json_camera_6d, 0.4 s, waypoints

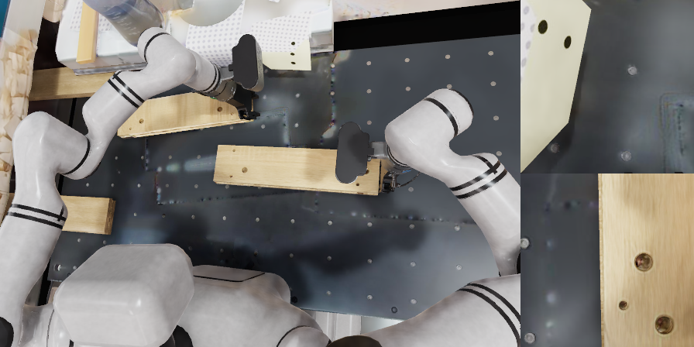R 263 1 705, 19 19 96, 11 -98 17, 49. L -15 -167 813, 40 5 92, 7 99 -8, 40. Camera 752, -26 -19 -95
{"right": {"position": [0.263, 0.001, 0.705], "rotation": [-0.975, -0.075, 0.211, 0.112, -0.979, 0.172], "gripper": 0.049}, "left": {"position": [-0.015, -0.167, 0.813], "rotation": [0.914, -0.098, -0.393, 0.071, 0.994, -0.083], "gripper": 0.040}}

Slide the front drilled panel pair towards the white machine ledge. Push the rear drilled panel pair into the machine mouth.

{"right": {"position": [0.181, -0.009, 0.729], "rotation": [-0.976, -0.054, 0.210, 0.093, -0.980, 0.178], "gripper": 0.050}, "left": {"position": [-0.112, -0.152, 0.839], "rotation": [0.966, -0.048, -0.252, 0.004, 0.985, -0.172], "gripper": 0.039}}
